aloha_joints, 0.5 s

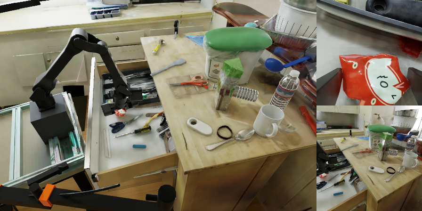R joints -14 137 62 -22 -23 -106, 312 -11 -161, -1 41 -91, 100 1 -1, 58. Camera 147 -796 587, 34 66 -68, 89 -46 -1
[-0.252, 2.398, 1.079, -0.377, -0.410, -1.854, 0.68]

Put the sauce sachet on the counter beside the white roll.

[-0.462, 2.110, 1.092, -0.564, -0.443, -1.620, 0.62]
